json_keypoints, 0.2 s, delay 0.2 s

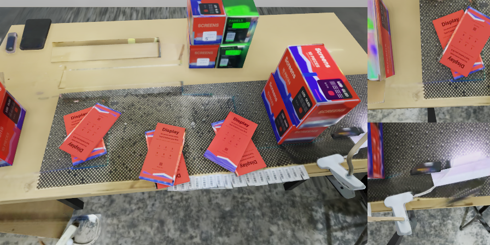R 273 -486 309, 45 -1 -89, -3 -100 -1, 94. L 277 354 314, 46 -1 -89, 1 -100 2, 94. Camera 52 5 555, 54 -3 -84, -3 -100 2
{"right": {"points": [219.4, -485.1, 416.5, 274.7, -429.1, 309.4, 271.5, -543.0, 308.8]}, "left": {"points": [222.0, 354.8, 421.0, 277.4, 296.6, 315.2, 276.1, 410.6, 313.2]}}

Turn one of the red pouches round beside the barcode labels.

{"right": {"points": [187.7, -462.7, 410.8, 243.6, -404.5, 305.2, 241.3, -518.4, 302.7]}, "left": {"points": [243.6, 342.5, 392.1, 289.8, 281.6, 283.4, 296.4, 395.4, 282.3]}}
